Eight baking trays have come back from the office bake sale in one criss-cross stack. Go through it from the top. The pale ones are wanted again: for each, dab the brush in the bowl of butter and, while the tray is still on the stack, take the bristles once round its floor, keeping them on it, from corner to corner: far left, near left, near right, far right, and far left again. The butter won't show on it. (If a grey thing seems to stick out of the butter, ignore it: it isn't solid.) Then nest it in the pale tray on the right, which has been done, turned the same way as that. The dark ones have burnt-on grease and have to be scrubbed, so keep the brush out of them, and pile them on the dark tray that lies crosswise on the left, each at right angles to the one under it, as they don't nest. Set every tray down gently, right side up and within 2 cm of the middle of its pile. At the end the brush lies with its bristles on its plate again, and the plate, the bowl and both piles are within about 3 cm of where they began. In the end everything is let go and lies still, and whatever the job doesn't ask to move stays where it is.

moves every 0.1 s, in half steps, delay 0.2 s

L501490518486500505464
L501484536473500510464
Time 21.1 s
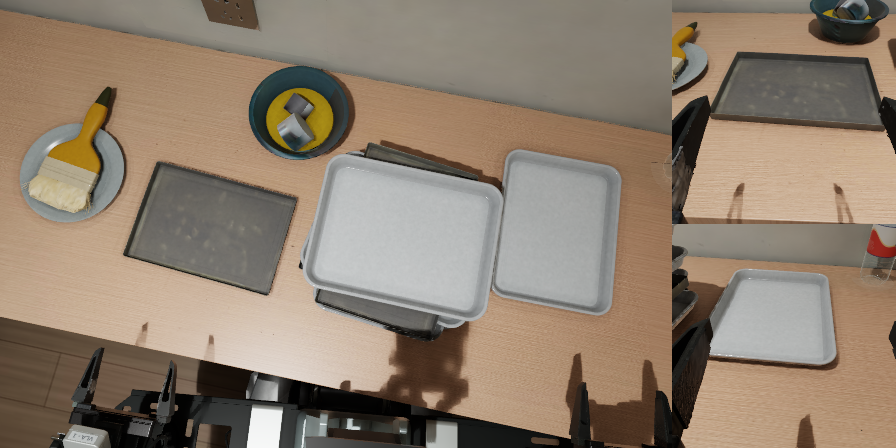C578 R596676232510503599600498490094 L435677241515507599599501485094

L501460570459500519477
L505446592452502526495
L491448621446502522500
L477456644443502516500
L449478664445494512500
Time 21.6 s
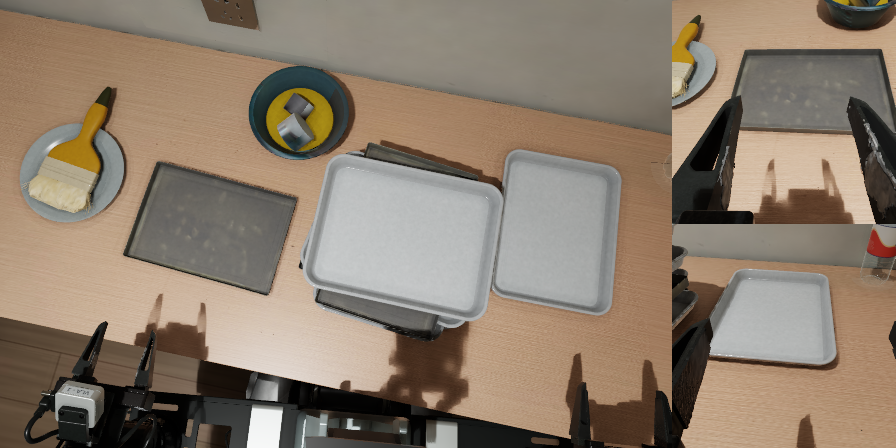C578 R596676232510503599600498490094 L436665254516531594597511480058

L437498677445496510500
L432530680446500508500
L426552680448502506500
L417578671450502502500
L412596661452502498500
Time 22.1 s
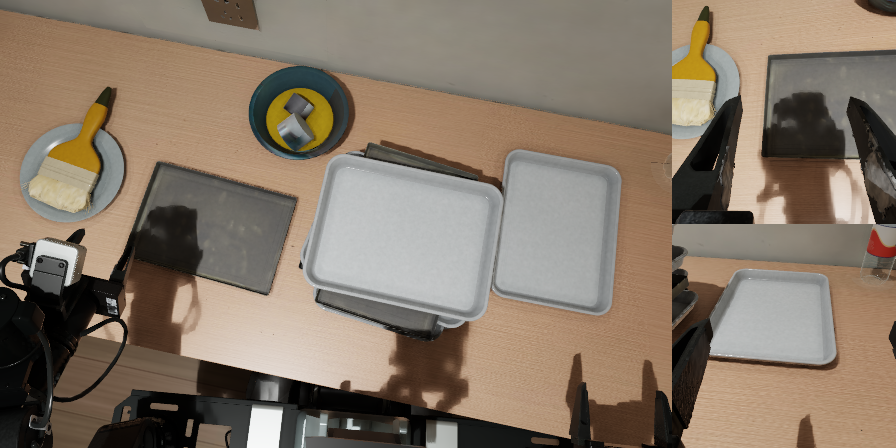C578 R596676232510503599600498490094 L426660284510558581596515477058

L407618642456502495500
L407630626459502493500
L408642601463500493500
L414642581467500490500
L425636570469500492500
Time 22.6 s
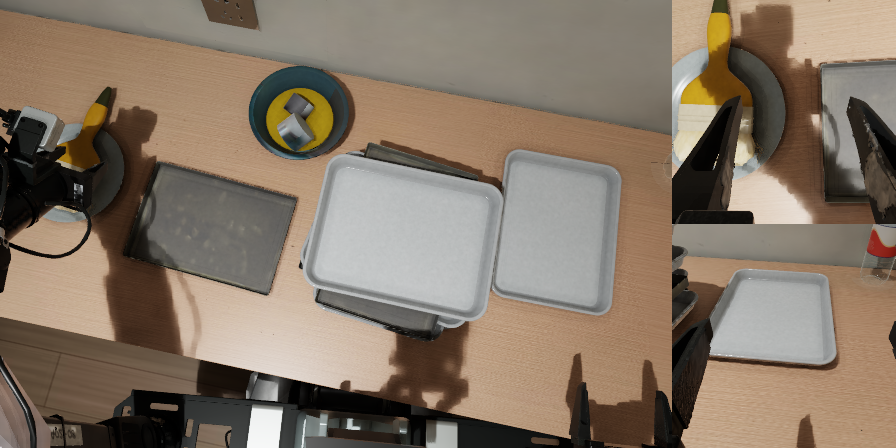C578 R596676232510503599600498490094 L407678314513576563595508471058

L433628569471500494500
L453610568474502496500
L465596567478502498500
L482560554486502501500
L495532540492502503500
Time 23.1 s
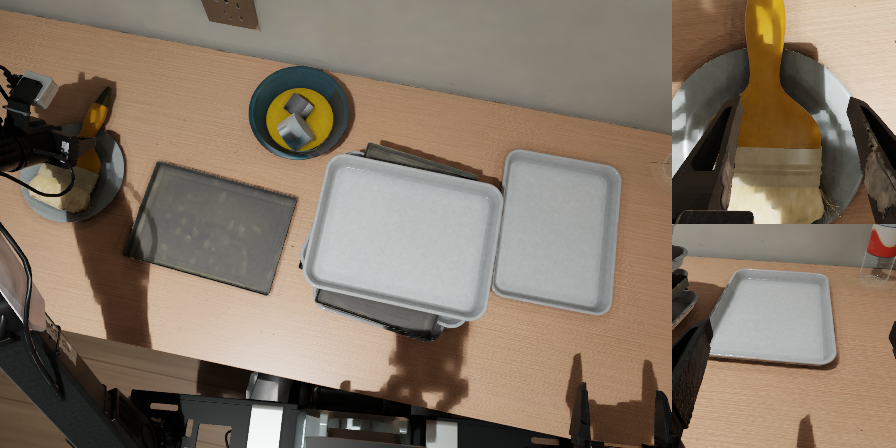C578 R596676232510503599600498490094 L393700331515586548595500470058

L504516520
L505508510
L506506502
L506504500
L506504500
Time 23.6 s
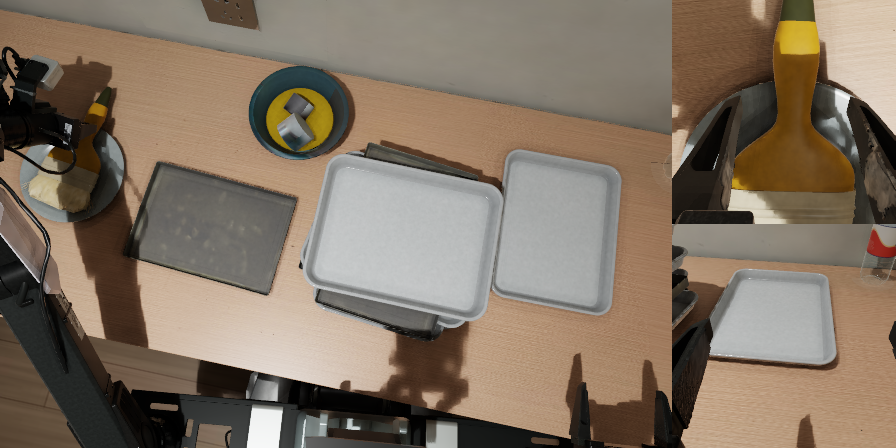C578 R596676232510503599600498490094 L391703336514588546595500470058

L506502500
L504502500
hold
hold
hold
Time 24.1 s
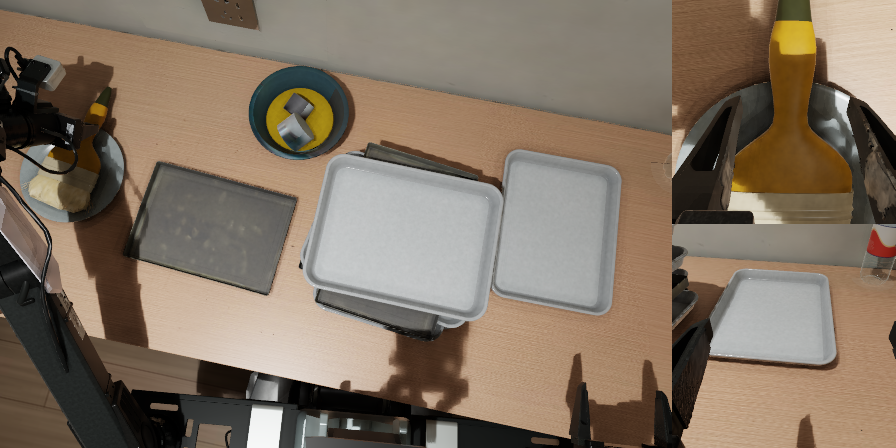C578 R596676232510503599600498490094 L392704336515588545595500469058

hold
L502514506
L505530512
L505540516
L507546513
L505544516
L507542515
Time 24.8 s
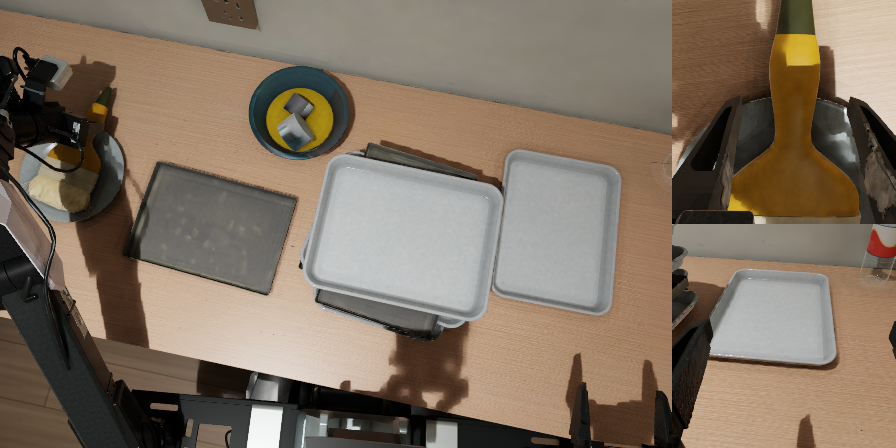C578 R596676232510503599600498490094 L393708339514588546595501469058

L505536516
L505528514
L501516510500502500460
L500506504500502500460
L498502502500500500460
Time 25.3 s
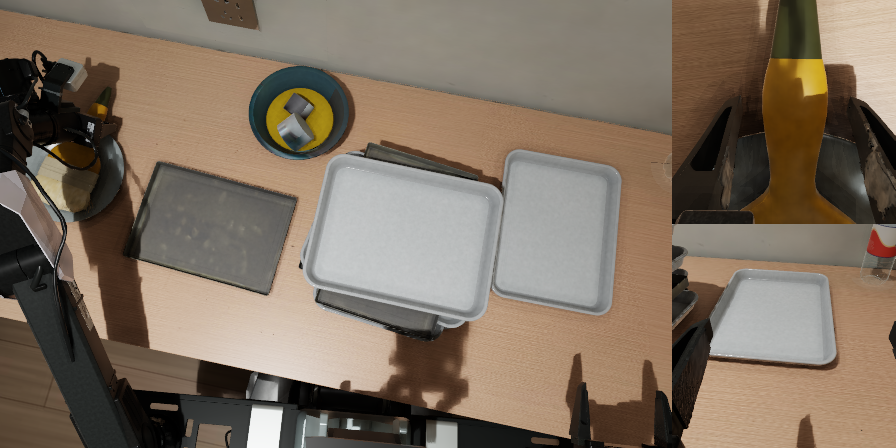C578 R596676232510503599600498490094 L394716342515588545595500469044

L500500500500500500468
L500500500500500500468
L500500500500500500468
L500468500508500499490
L502436502518500497490
L510394501527502492490
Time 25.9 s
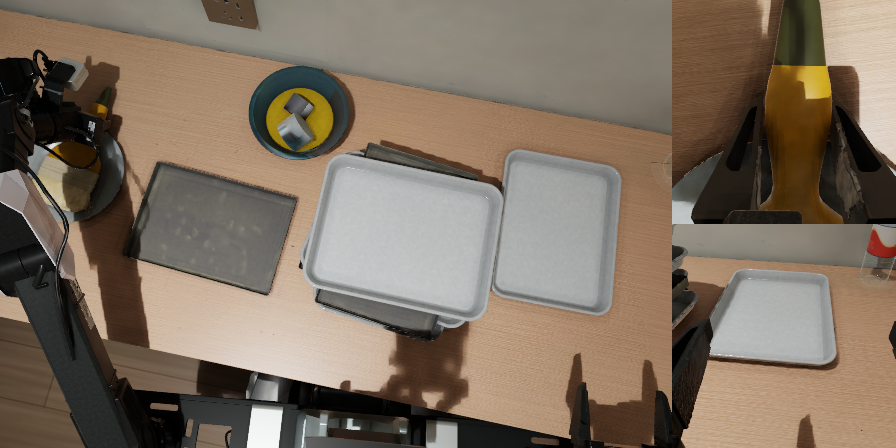C578 R596676232510503599600498490094 L394716342515588545595500469034

L516360499535504491490
L548360502535510487490
L579372506531518484490
L611402507523526482490
L627422510517528483490
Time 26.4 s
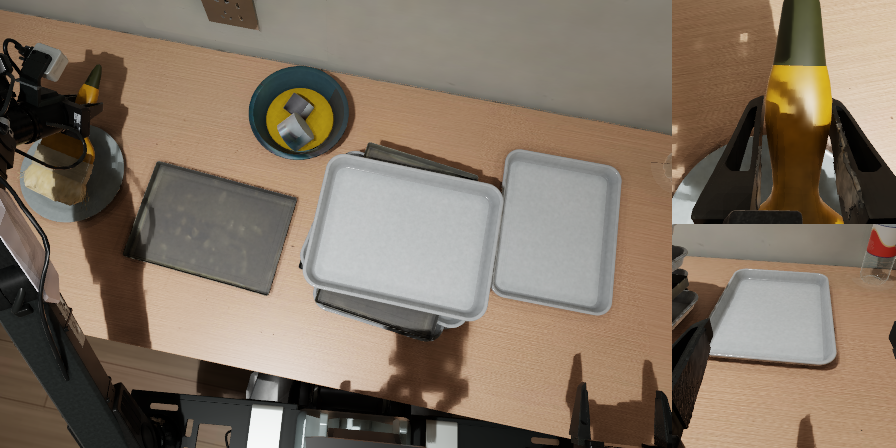C578 R596676232510503599600498490094 L403692343529573561592496461034

L635428510515530483490
L637428507517532483490
L635422506521532480490
L635422504523532480490
L637424501526532478490
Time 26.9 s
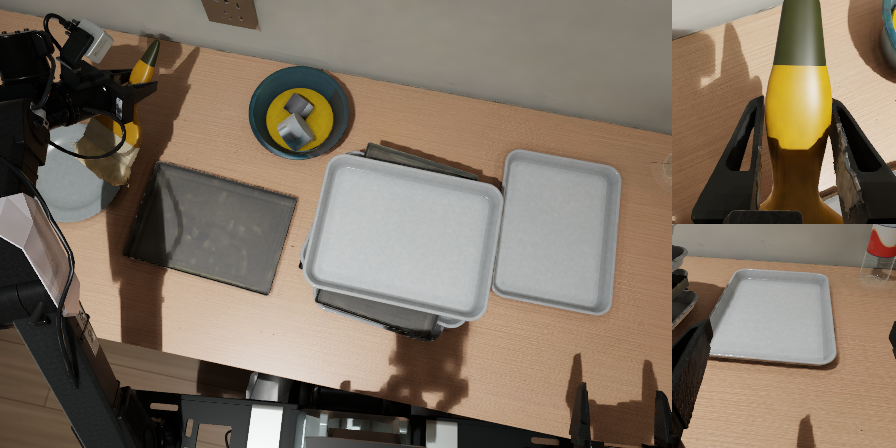C578 R596676232510503599600498490094 L435678345556559558578487438034

L638428499528532476490
L636436492530534474490
L634444490530534474490
L627452488528532472490
L623460488528532472490
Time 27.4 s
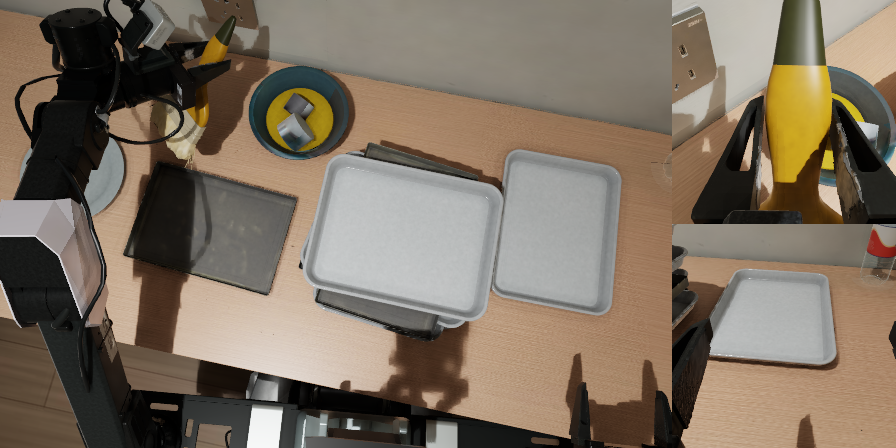C578 R596676232510503599600498490094 L467663345581531550555490417034

L616482493524528476490
L612500499520526478490
L601524510513518487490
L590540519508508495490
L564530517
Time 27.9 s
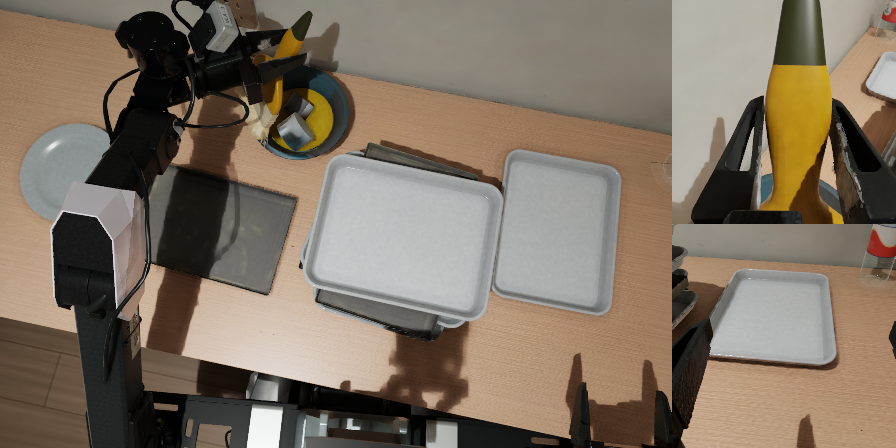C578 R596676232510503599600498490094 L494657344594506534534499406034

L545508509504502498490
L520494504
L506490502
L500490500
L500490500
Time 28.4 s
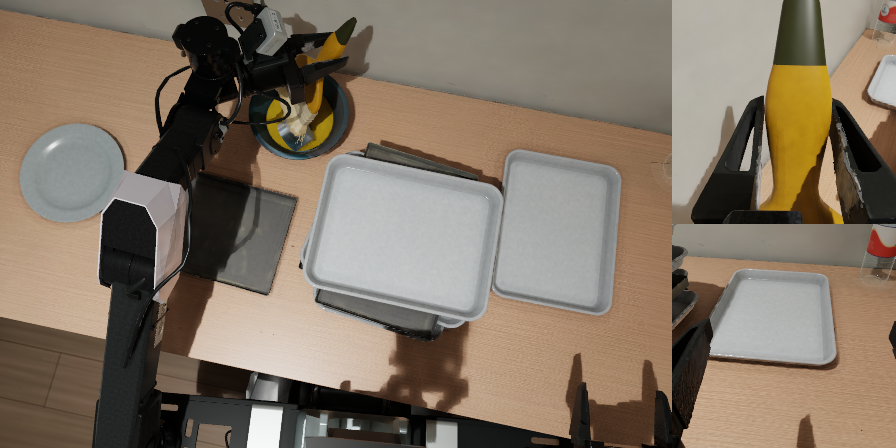C578 R596676232510503599600498490094 L503662347594505532533499405034

L500488500
L500488500
L500490500
L500492500
L500494498
L500496498
hold
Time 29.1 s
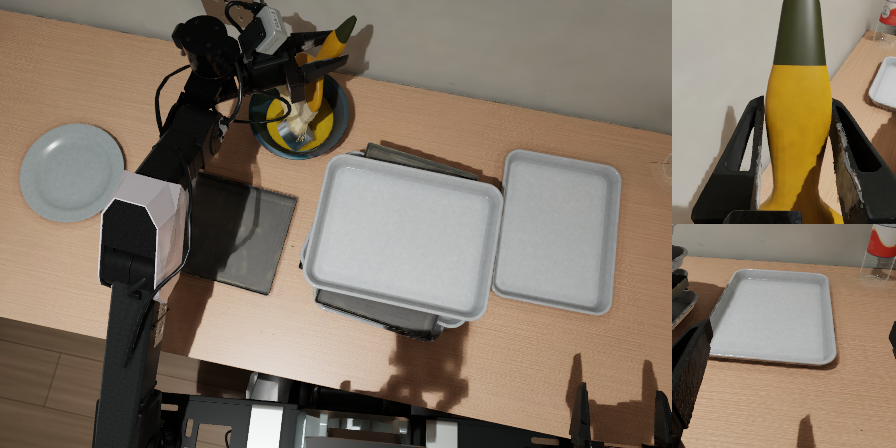C578 R596676232510503599600498490094 L503661347594504533533500406034

hold
hold
hold
L500524500
L500548500
L500566502
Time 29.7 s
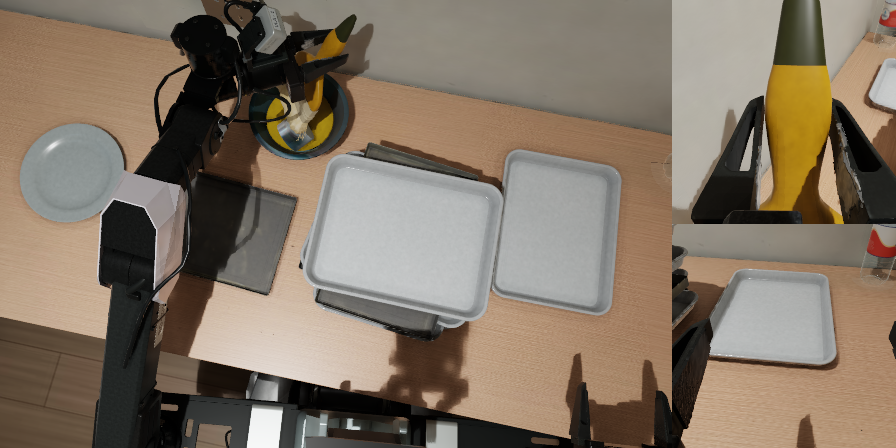C578 R596676232510503599600498490094 L503661347594503533533501406034

L498572502
L498560502
L498546502
L498524502
L496516502
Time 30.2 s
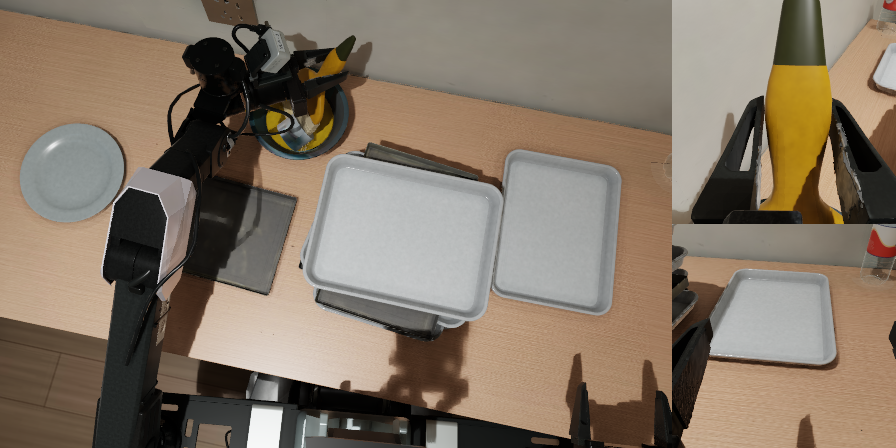C578 R596676232510503599600498490094 L504672347594503533533501406034

L494490500500500498490
L492466499500500496490
L486422497503500492490
L480382496507500489490
L475346494511498487490
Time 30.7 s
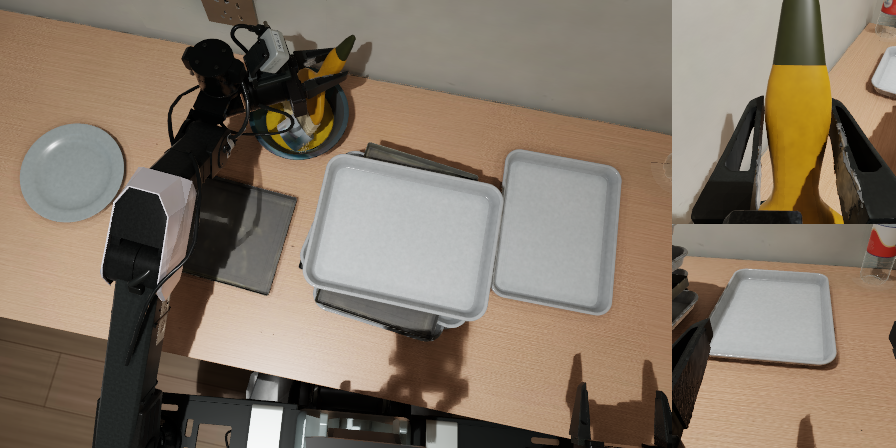C578 R596676232510503599600498490094 L503668346595501532532497405034

L475336490511498487490
L495362482509482491490
L512390479506468498490
L544440467496458504490
L561470461490448507490
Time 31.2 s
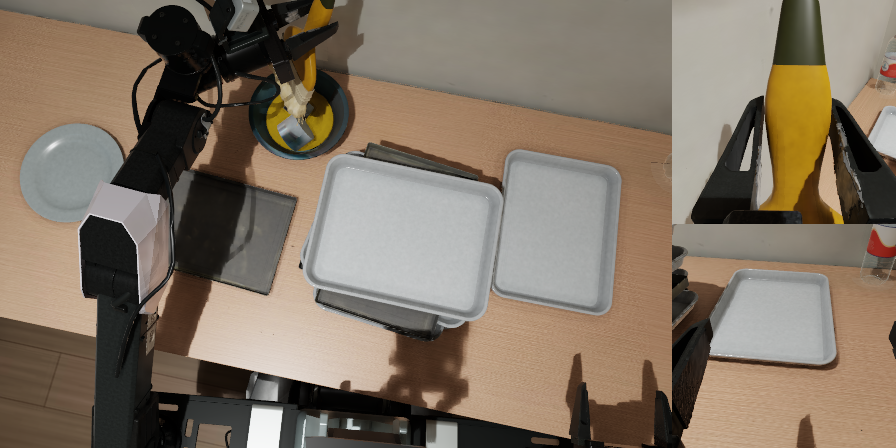C578 R596676232510503599600498490094 L500637346589493545545499411034

L569496455487446511490
L569506453487448513490
L564510451487448511490
L562512449487448511490
L560522445491460511490
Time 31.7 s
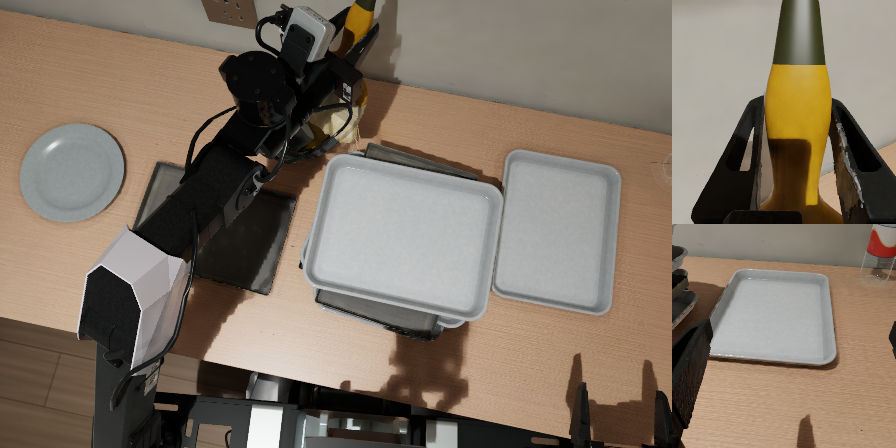C578 R596676232510503599600498490094 L511638340552507585585497448034

L558532447495470508490
L545542462494486504490
L536544473496498502490
L515530489
L506514498
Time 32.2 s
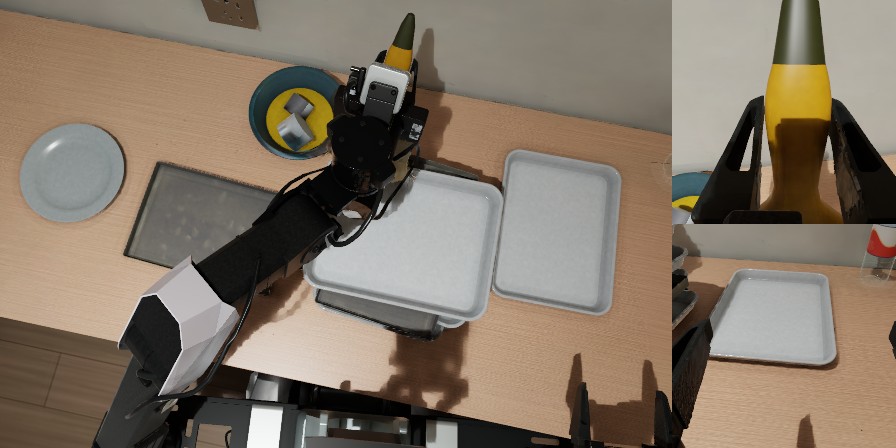C578 R596676232510503599600498490094 L521643330529513595596499470034

hold
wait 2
L502516502
L504530502
L504542500
L504544502
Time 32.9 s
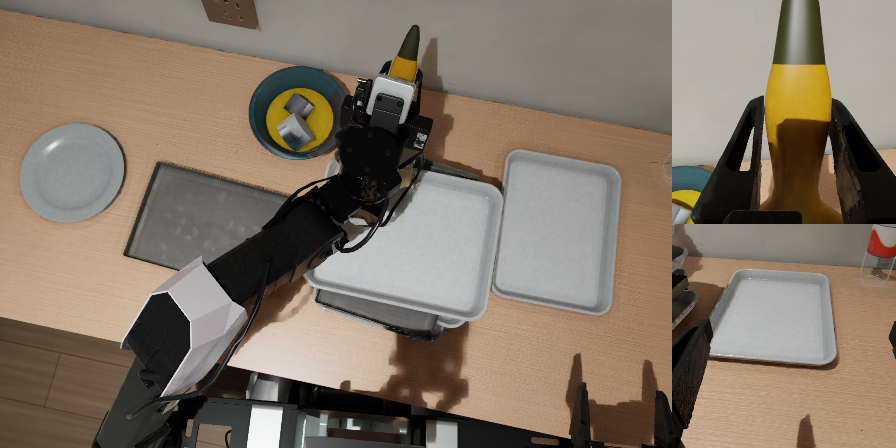C578 R596676232510503599600498490094 L522645329529513595596499471034

L502532502
L500520502
L493508485500498502490
L490504469502500502490
L488502445
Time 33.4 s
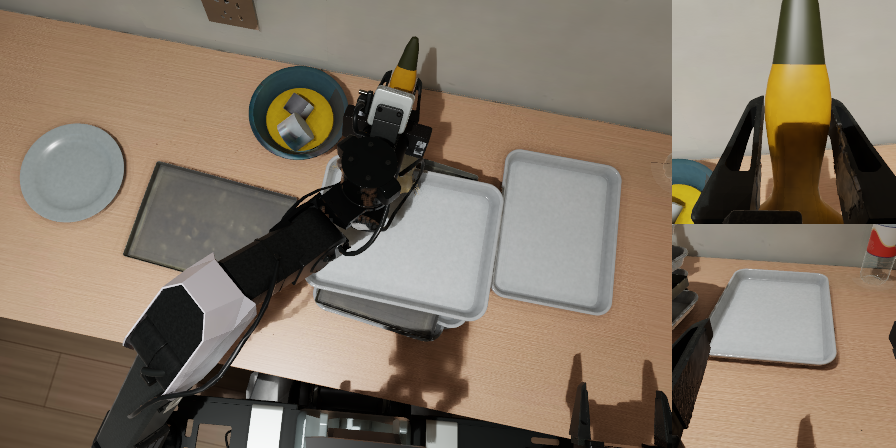C578 R596676232510503599600498490094 L522650329528512595596498472034

L484500427500502500490
L483500411
L482500403502502502490
L485500407
L487502415
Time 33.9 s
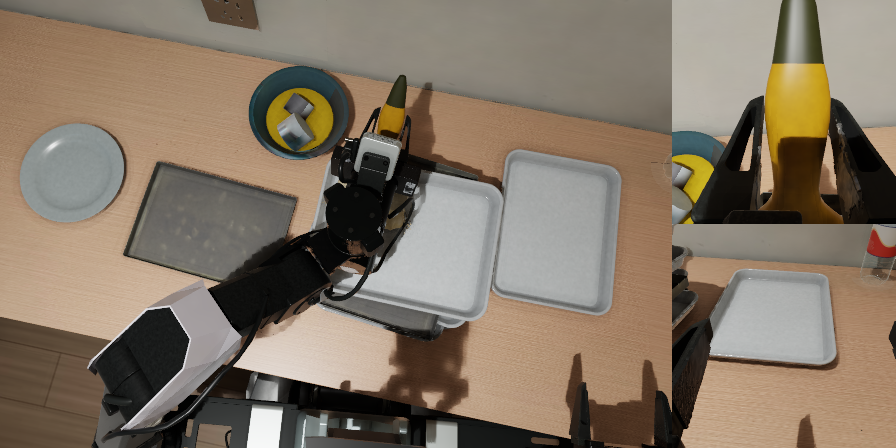C578 R596676232510503599600498490094 L518651312528510596596499472034

L491506435
L496510448
L516514469500502504490
L535518483498502506490
L557518488
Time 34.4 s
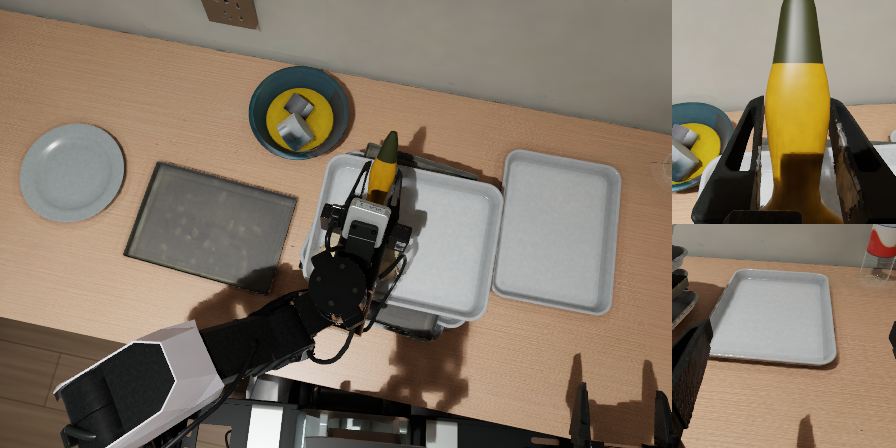C578 R596676232510503599600498490094 L516651298528509596596498472034

L575522486500502506490
L591522481502504506490
L599522478
L595520479500502504490
L587518481
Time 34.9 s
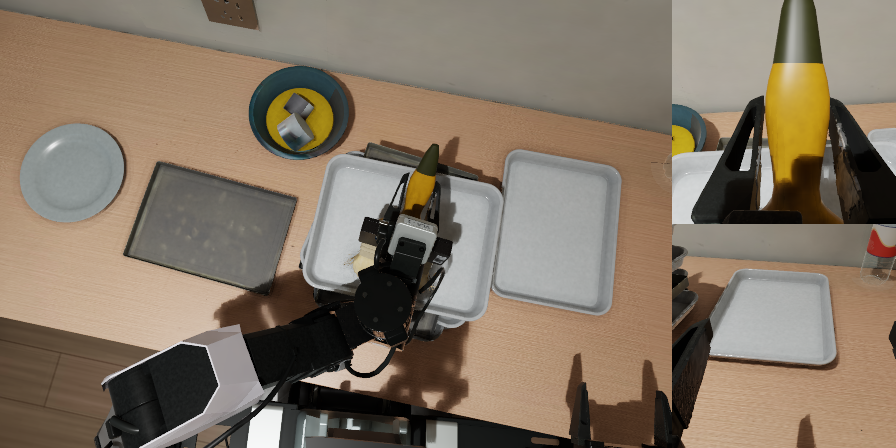C578 R596676232510503599600498490094 L532651295528508596596499472034

L567516485500502502490
L553514488
L533514510502502504490
L522512526504502504490
R500502500 L516514551506500502490
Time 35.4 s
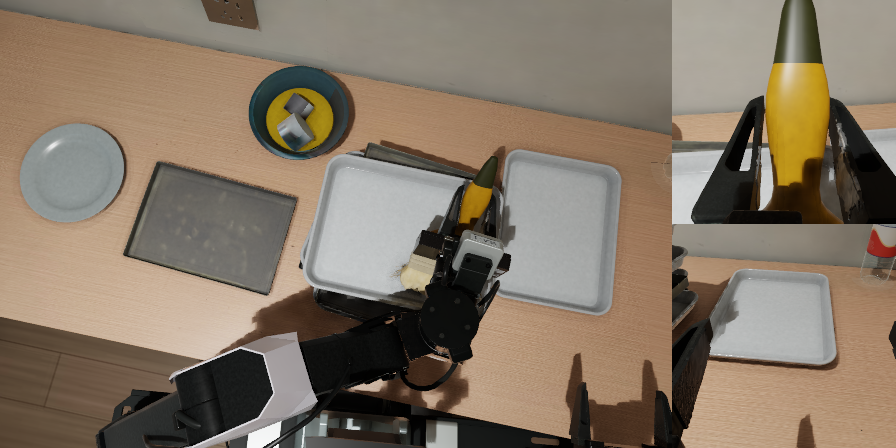C578 R596676232510503599600498490094 L546652292529507596596499471034

R500502502498500500500 L515514567508500501490
R499502510486498501460 L514514581508498501490
R495498516474496502460 L515516589508498501490
R490490531458492503460 L515516585508498501490
R489482539446492504466 L514518579508498503490
